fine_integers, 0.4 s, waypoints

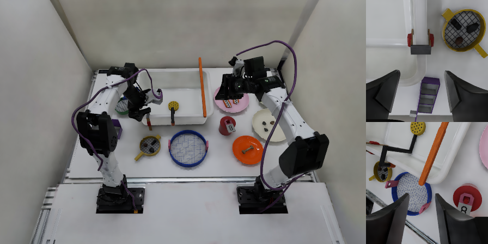R 358 -133 255, 51 55 -66, 38 -83 -41, 39. L 341 225 159, -1 -36 -93, -100 -5 3, 68. Camera -201 36 959, 52 0 -85, -1 -100 0
35773,-13255,25523,-24401,-3127,-8465,3860,34084,22506,15858,20608,-19543,3533,6763

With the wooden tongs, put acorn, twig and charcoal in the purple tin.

35746,-13259,25524,-24403,-3135,-8467,3862,34373,20867,15327,19122,-20482,4478,6803
